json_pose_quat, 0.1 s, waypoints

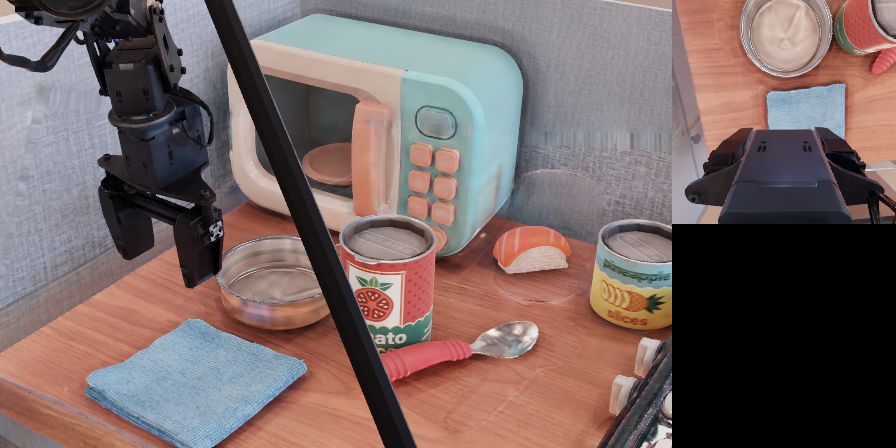R 272 133 88, 8 -3 -100, -9 -100 3, 52. Camera -125 -269 411, 72 49 -48, 56 -83 0
{"arm": {"position": [0.272, 0.133, 0.088], "rotation": [0.015, 0.998, -0.043, 0.042], "gripper": 0.052}}

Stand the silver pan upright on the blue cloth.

{"arm": {"position": [0.281, 0.136, 0.088], "gripper": 0.035}}
